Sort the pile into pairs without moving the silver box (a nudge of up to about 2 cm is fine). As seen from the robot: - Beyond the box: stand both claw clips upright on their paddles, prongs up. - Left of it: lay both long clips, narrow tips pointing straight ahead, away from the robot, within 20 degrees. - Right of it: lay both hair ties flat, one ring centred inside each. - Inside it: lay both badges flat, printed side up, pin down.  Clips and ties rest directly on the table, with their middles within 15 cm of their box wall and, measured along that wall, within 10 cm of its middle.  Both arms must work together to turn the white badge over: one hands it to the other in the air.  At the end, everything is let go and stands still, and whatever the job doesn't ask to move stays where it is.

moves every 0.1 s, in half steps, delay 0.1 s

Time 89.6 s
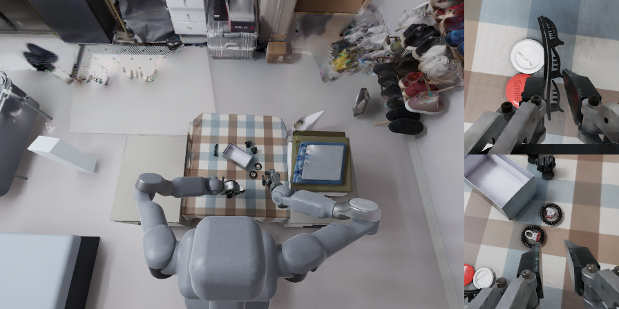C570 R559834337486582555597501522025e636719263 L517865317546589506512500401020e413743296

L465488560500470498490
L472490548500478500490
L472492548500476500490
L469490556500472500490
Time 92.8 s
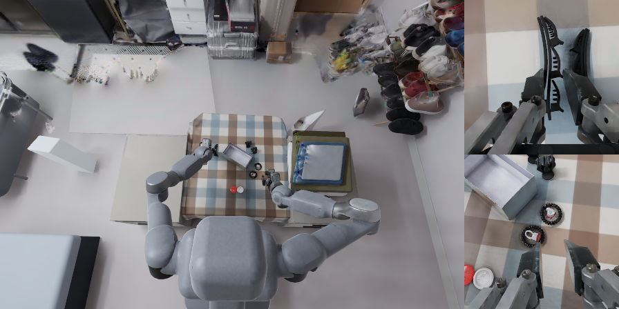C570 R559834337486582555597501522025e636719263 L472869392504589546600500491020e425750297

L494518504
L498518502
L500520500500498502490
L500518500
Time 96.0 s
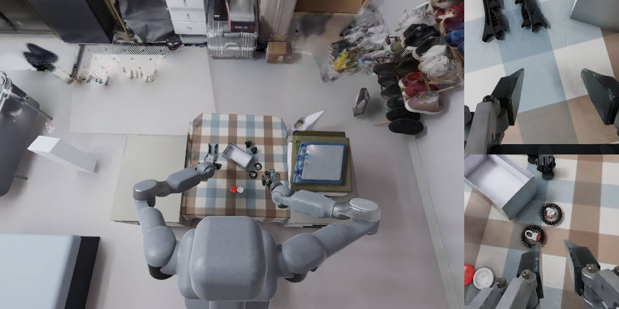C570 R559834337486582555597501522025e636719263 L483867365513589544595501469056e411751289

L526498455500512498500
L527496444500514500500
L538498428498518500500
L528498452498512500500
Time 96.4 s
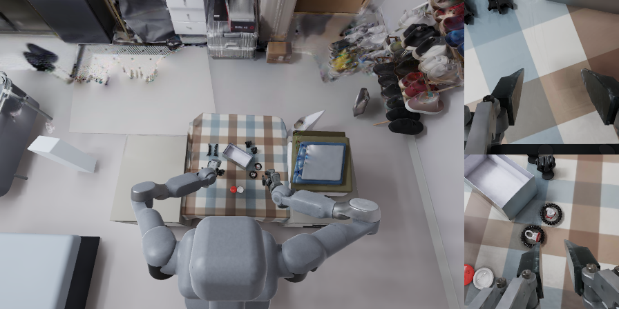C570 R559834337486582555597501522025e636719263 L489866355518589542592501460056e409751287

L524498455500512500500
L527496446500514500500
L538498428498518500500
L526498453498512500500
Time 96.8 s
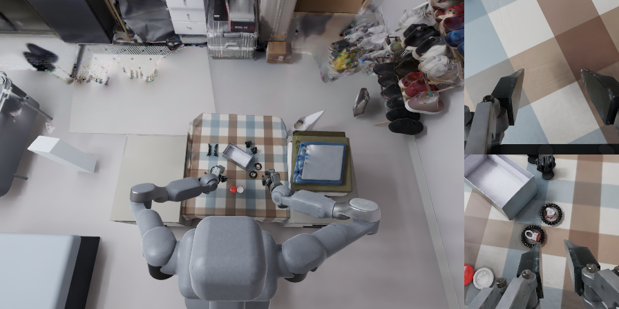C570 R559834337486582555597501522025e636719263 L495866345521589540588501452056e408751286

L524498455500510500500
L527496446500514500500
L538498426498518500500
L524498453498510500500
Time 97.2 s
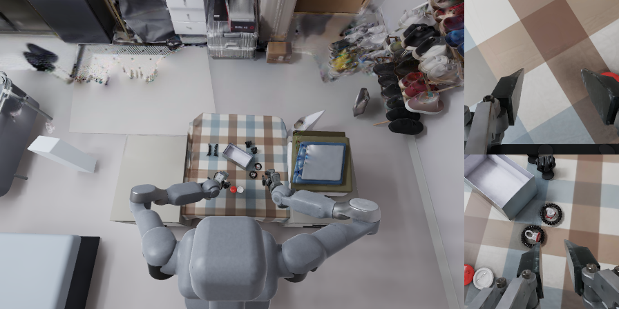C570 R559834337486582555597501522025e636719263 L500866335525589538583501444056e407752285

L522500459500508500500
L524500461500510500500
L530504452498512498500
L524502463500510498500
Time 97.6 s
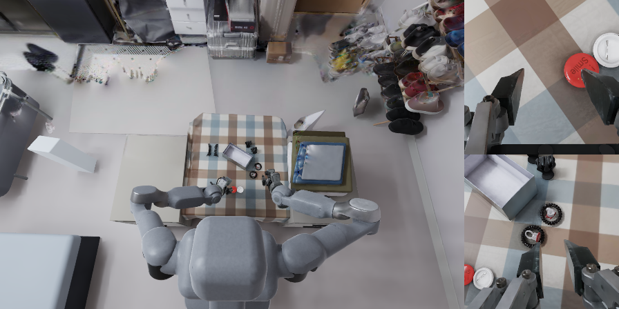C570 R559834337486582555597501522025e636719263 L504866327527589536579501439056e408753284

L518502471500508500500
L517500475
L511498485
L508504492500506500500
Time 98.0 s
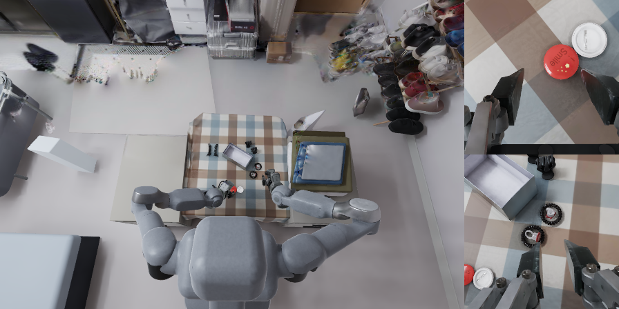C570 R559834337486582555597501522025e636719263 L507867322529589535576501435056e409754284

L508508496500508500500
L504512498500508500500
L504512502500506500500
L504512502500506500500
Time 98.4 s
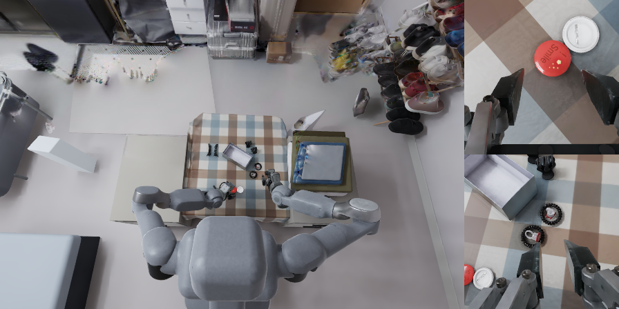C570 R559834337486582555597501522025e636719263 L509869320531590532573500432056e409754284

L504506504
L500502506
L500498506
L502496504
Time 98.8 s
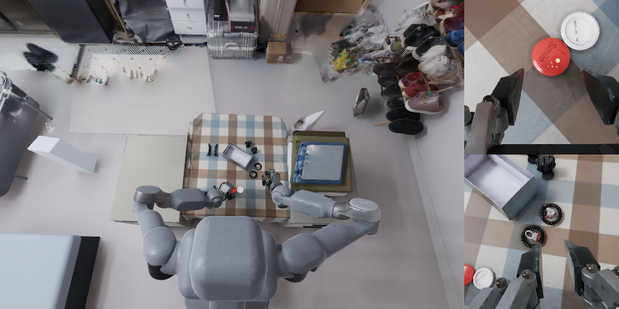C570 R559834337486582555597501522025e636719263 L509870320531590532572500430056e410754285

L502496504
L502496504
L500496504
L500496504
L502498504
L502498504
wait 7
L504514506
L511528513
L511534513
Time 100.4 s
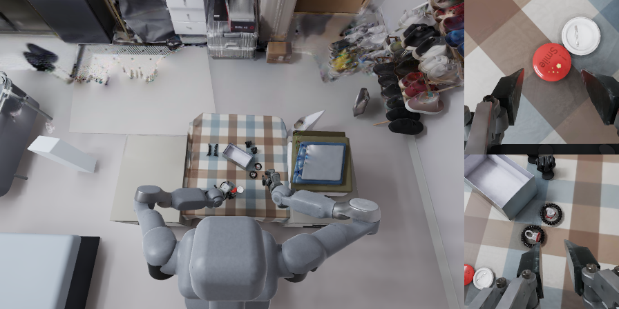C570 R559834337486582555597501522025e636719263 L510871321532589532571500430056e412755285

L506536508
L502526502
L500518498
L498508496500500502475
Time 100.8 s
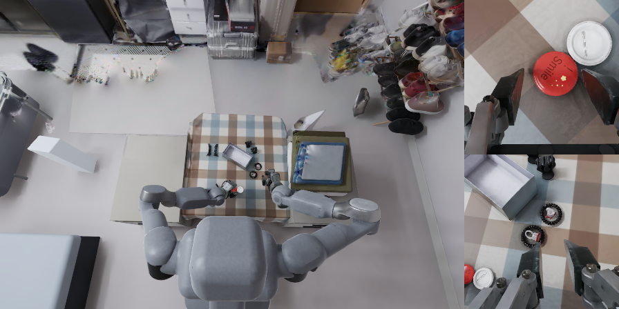C570 R559834337486582555597501522025e636719263 L512876324531589532571500430056e416757286

L500504494500500502475
L500502494500500500482
L502502492498502500490
L500482492498500500490
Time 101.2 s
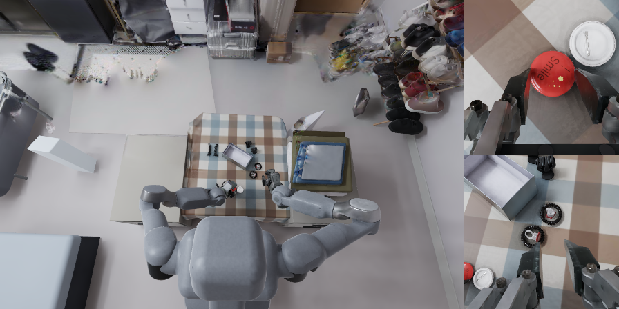C570 R559834337486582555597501522025e636719263 L512877324531589533571501430042e416757286

L498462494500500500490
L502444500
L504436502
L506458500
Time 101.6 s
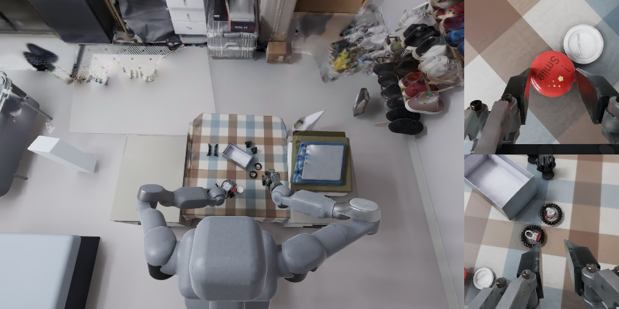C570 R559834337486582555597501522025e636719263 L512870323530590532571501430042e413755286

L504482500
hold
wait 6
L501494528500498500490
L503488556500496500490
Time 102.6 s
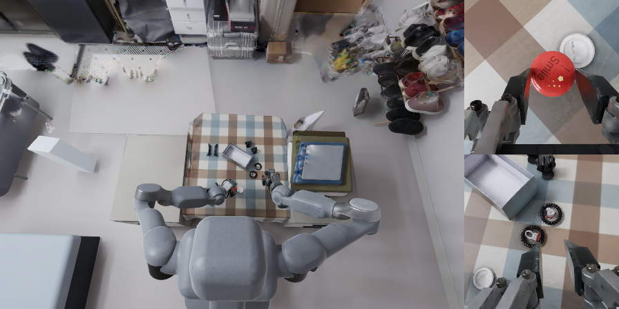C570 R559834337486582555597501522025e636719263 L512866323531590532571500430042e412753287

L504482582502494500490
L504480584502494500490
L502482582500494500490
L501488556
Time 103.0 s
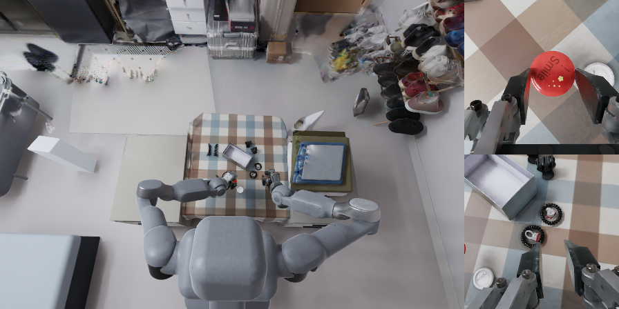C570 R559834337486582555597501522025e636719263 L513863336530590533574500432042e414751291

L501488556502496500490
L503488562500496500490e524478531
L504482582502494500490e530472538
L499486560
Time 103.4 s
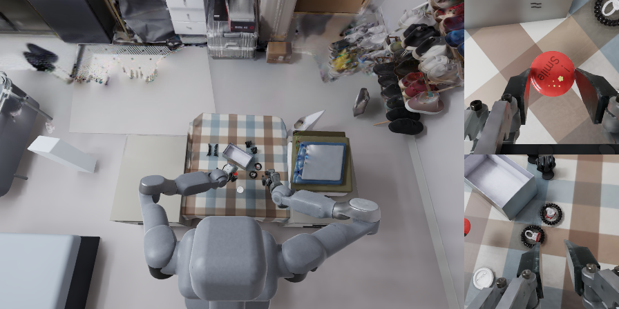C570 R559834337486582555597501522025e636719263 L514860348529590533576499435042e418748295

L497492552502496502490
L501490560500496500490
L504482580502494500490
L499486558e525478525
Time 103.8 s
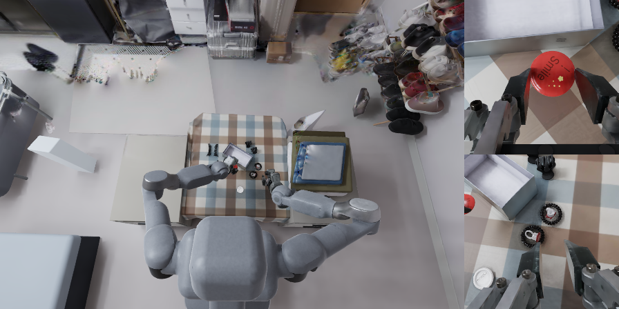C570 R559834337486582555597501522025e636719263 L514858359528590534577500437042e422745299

L501488554500496500490e527476527
L499490564500496502490
L498484582502494502490
L499488556
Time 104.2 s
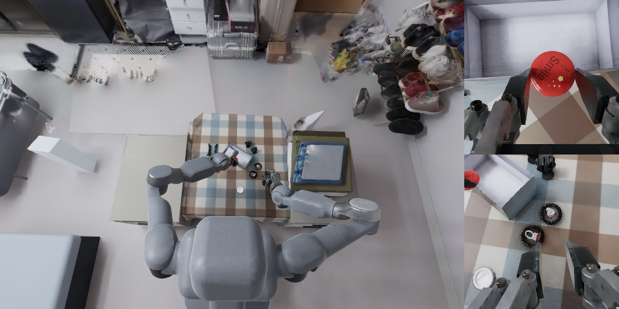C570 R559834337486582555597501522025e636719263 L515856370527590535579500439042e428742304

L497500556502494502490
L501514564500492500490
L502516572500492500490
L491538549502492502490e554510505
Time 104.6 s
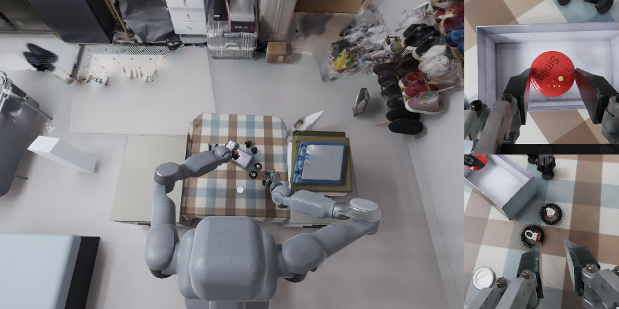C570 R559834337486582555597501522025e636719263 L516856382526590536581499442042e436742306

L489554521
L492562498
L494552496
L494536500
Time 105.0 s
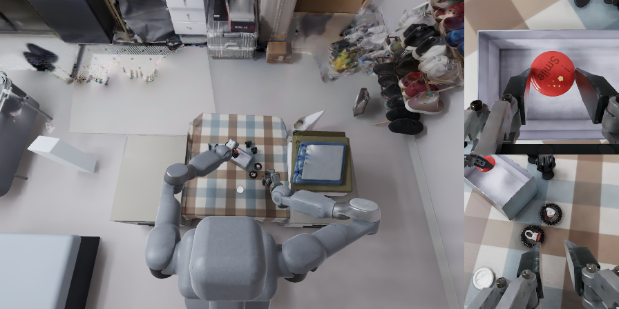C570 R559834337486582555597501522025e636719263 L515865386525589537583500444042e445745306

L494530500
L498526500
L498522500
L498520500
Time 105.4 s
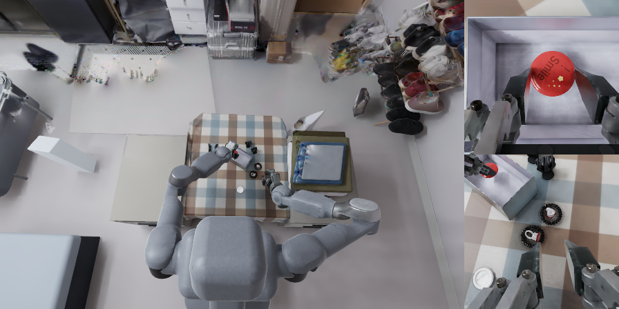C570 R559834337486582555597501522025e636719263 L515870386525589537583500444042e449747304

L498518500
L498520498
L500518498
L498514498
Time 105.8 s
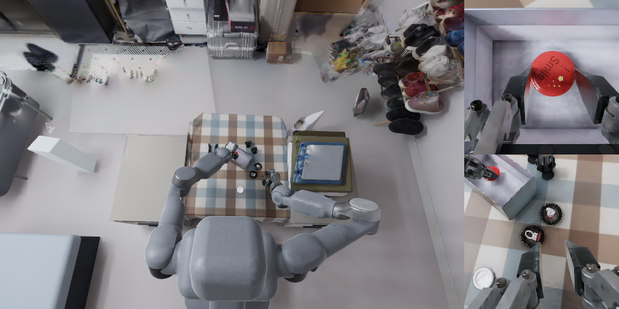C570 R559834337486582555597501522025e636719263 L515873386525589537583500444042e452749303

L500506500500500500514
L500502500500500500511
L502502498500500500509
hold
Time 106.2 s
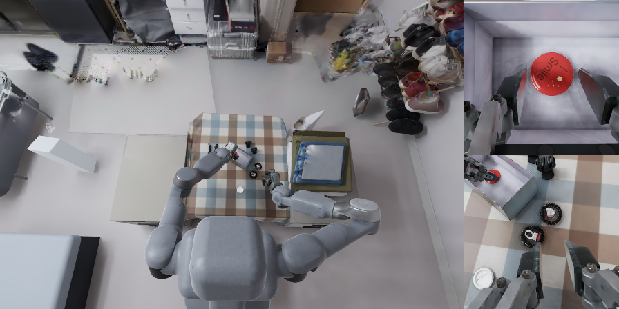C570 R559834337486582555597501522025e636719263 L514874386524589537583500445051e453750303

hold
L504502498
L504502498
hold
hold
